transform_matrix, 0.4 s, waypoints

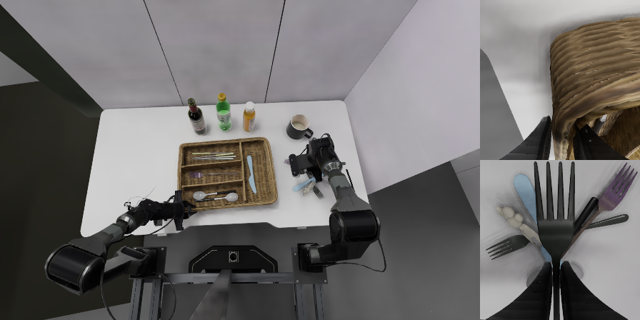R 313 -326 129, 0 -13 -99, 99 12 -1, 6. L 175 140 68, 15 -52 -84, 99 7 13, 17. Camera 29 -39 1012, 35 -1 -94, -2 -100 1
right matrix: -0.121 0.993 0.001 0.313 0.984 0.120 -0.130 -0.326 -0.129 -0.015 -0.992 0.129; gripper: 0.006
left matrix: 0.015 0.989 0.149 0.175 0.849 0.066 -0.524 0.140 -0.528 0.135 -0.839 0.068; gripper: 0.017

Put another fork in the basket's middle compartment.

right matrix: -0.075 0.996 0.037 0.317 0.997 0.076 -0.016 -0.177 -0.019 0.036 -0.999 0.128; gripper: 0.000
left matrix: 0.014 0.989 0.149 0.175 0.849 0.067 -0.524 0.139 -0.528 0.134 -0.839 0.068; gripper: 0.008
